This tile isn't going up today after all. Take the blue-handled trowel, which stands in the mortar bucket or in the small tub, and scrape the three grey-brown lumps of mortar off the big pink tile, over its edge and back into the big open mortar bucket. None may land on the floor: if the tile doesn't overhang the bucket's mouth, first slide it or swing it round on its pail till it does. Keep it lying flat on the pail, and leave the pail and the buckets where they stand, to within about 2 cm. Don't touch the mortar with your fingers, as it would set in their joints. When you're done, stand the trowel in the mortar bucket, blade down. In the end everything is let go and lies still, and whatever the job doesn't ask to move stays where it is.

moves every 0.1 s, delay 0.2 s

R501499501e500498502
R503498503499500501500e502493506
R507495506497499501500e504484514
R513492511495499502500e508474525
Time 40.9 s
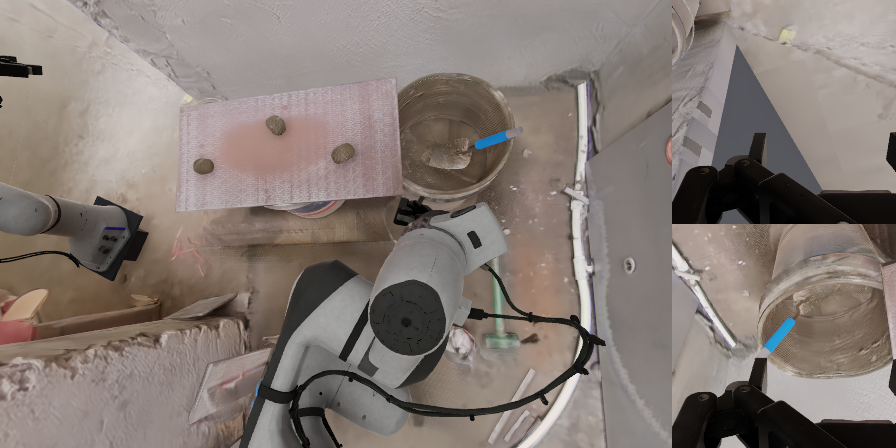C575 R517664285520586546407502538089e444623152 L270668385519588544408501538089e227623241

R519488517492498503500e512463538
R524487523490497505500e517454551
R529489529487497507500e522448564
R535492535486496508500e527445576
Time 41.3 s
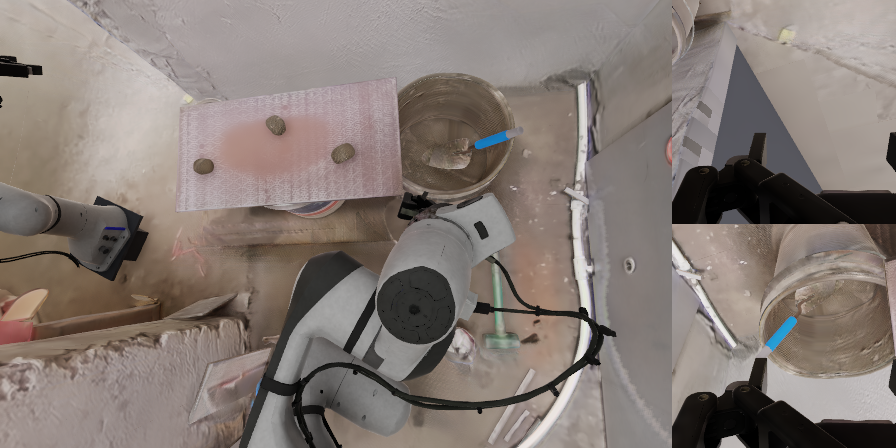C575 R519662287520588544407502537089e446618156 L270668385519588544408501538089e227623241

R539496541485495508500e533447587
R542501548484494509500e540451595
R544508553484493511500e546459601
R545515557485492512500e553468605
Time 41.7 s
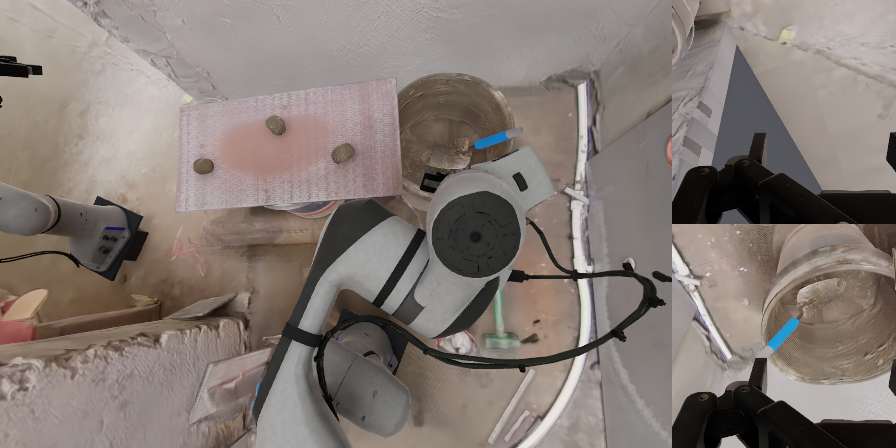C575 R527660296513593535406501534089e452606173 L270668385519588544408501538089e227623241

R546523560486492513500e558479606
R545530561487491514500e562490605
R544537560488491514500e565502601
R542542558490490515500e566513596
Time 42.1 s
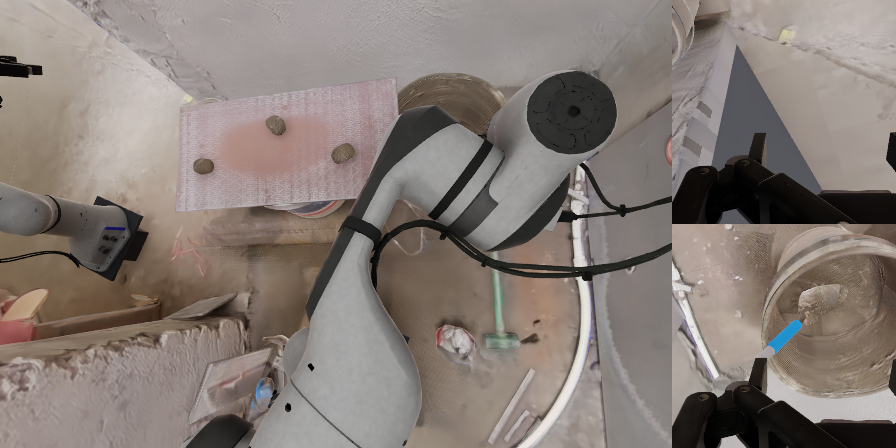C575 R537666310502597522404496528089e465597198 L270668385519588544408501538089e227623241

R539546554492490515500e565522588
R536548549493491515500e562530580
R532547544494492515500e559535571
R527545539496492514500e554538561
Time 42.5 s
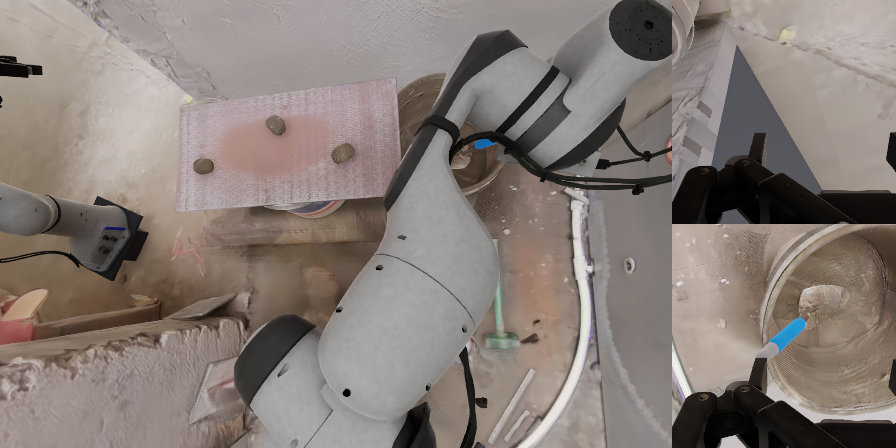C575 R548680325489599512403486521089e481599223 L270668385519588544408501538089e227623241

R523540534498493513500e547538550
R518533528499494511500e540535540
R514524521499495509500e532530530
R509513516500496507500e523522520
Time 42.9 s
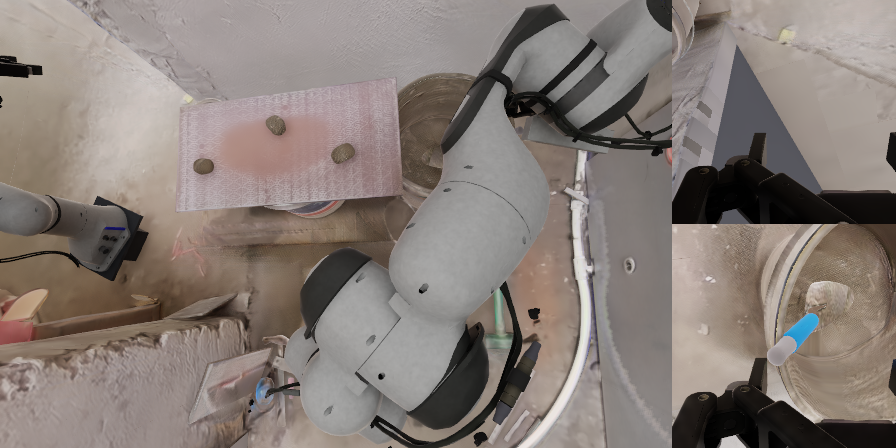C575 R555696335477597505404476516089e494607240 L270668385519588544408501538089e227623241

R506502511501497506500e515514512
R503495507501498504500
R502492505502499503500
R501492503502499503500
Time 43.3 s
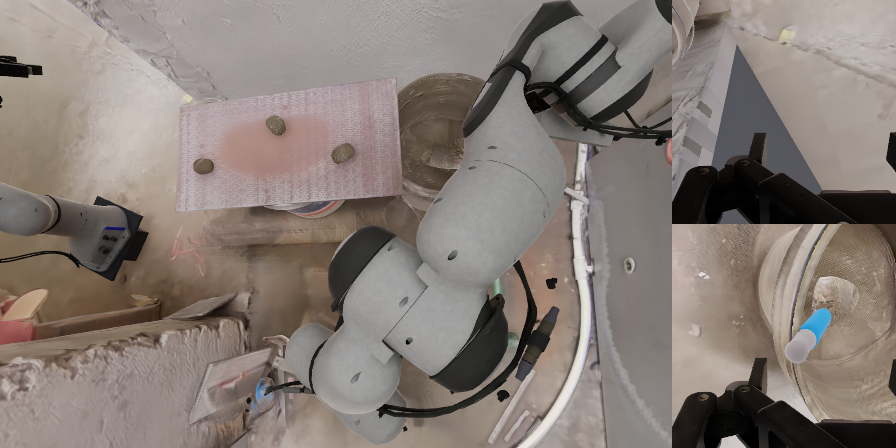C575 R557703339472596503405472513089e500613247 L270668385519588544408501538089e227623241

R500493502501499503500
R500494501501499503500
R501495501
R501498502
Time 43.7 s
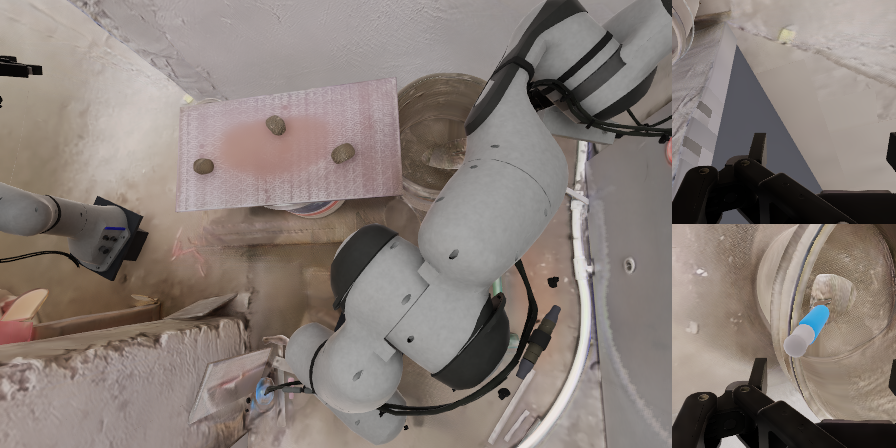C575 R557702339471596503405471513089e501614247 L270668385519588544408501538089e227623241

hold
hold
hold
hold
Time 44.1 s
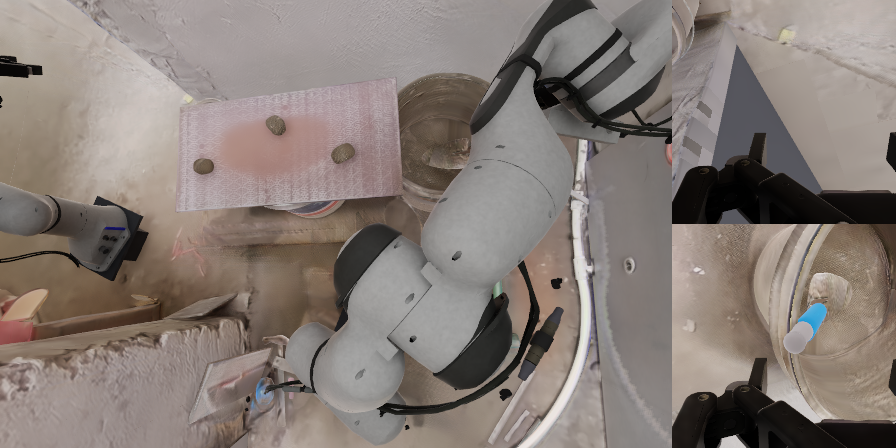C575 R558701339469595504406469512089e501614248 L270668385519588544408501538089e227623241

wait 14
R493512495
R487525492
R487525492
R488526495
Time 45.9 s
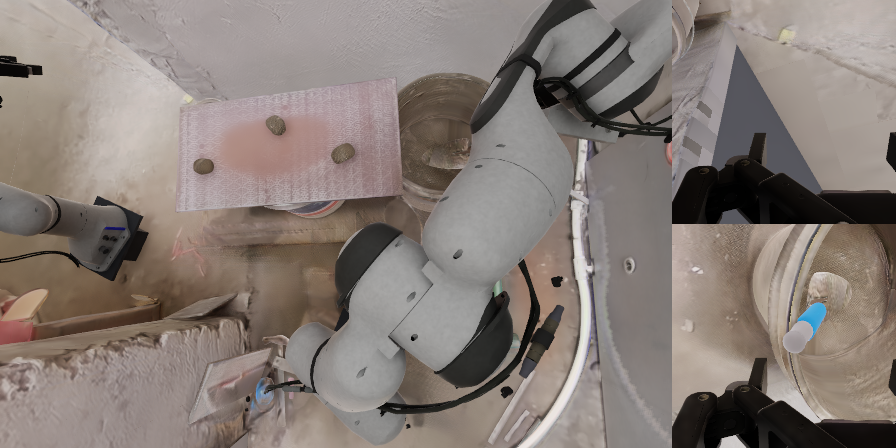C575 R557703339469595503406469512089e502615248 L270668385519588544408501538089e227623241

R490524497
R490517499
R489513500
R486505501
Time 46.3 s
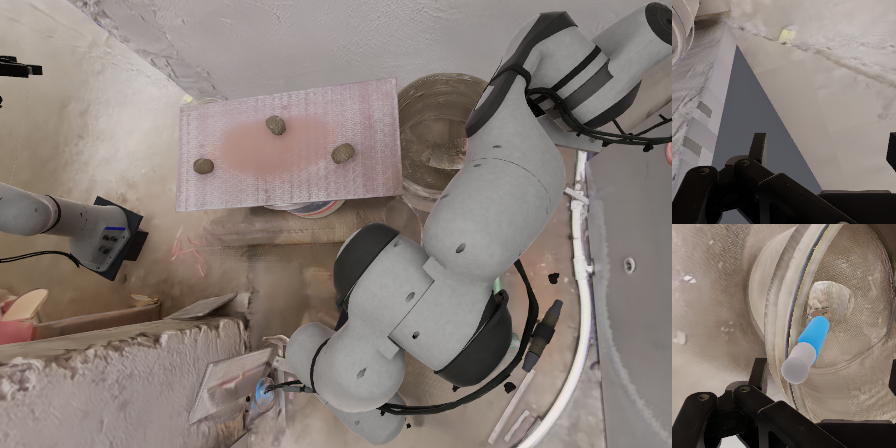C575 R554710338468595502406468513089e501614248 L270668385519588544408501538089e227623241

R484499501
R482491501502500498491
R481485501502501498491
R479483501502501498480
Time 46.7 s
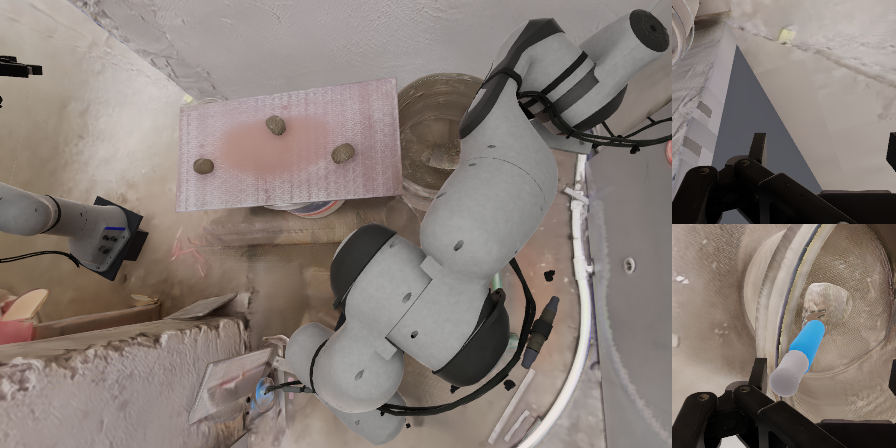C575 R551712339468595502406468512088e500614248 L270668385519588544408501538089e227623241

R476484501501501499488
R475489501501501499477
R475495500500502499487
R479500499500502499488
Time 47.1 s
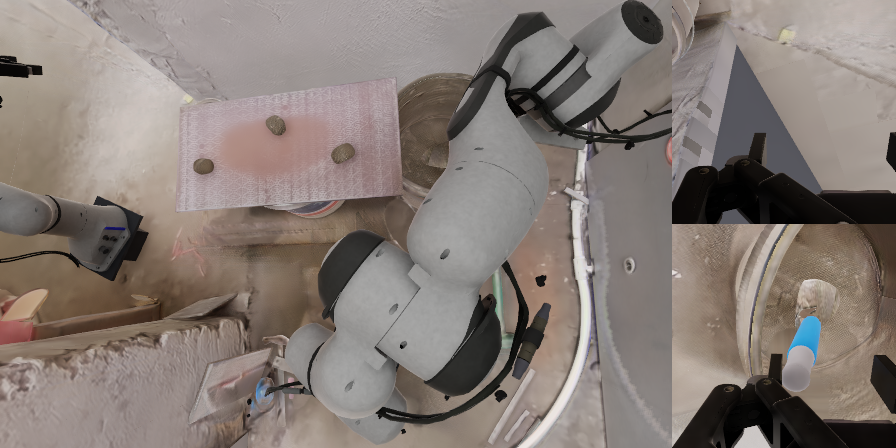C575 R547707340469595503406469511068e497611246 L270668385519588544408501538089e227623241

R482504499500502499488
R485507500500502499491
R487508500501502499493
R489507500
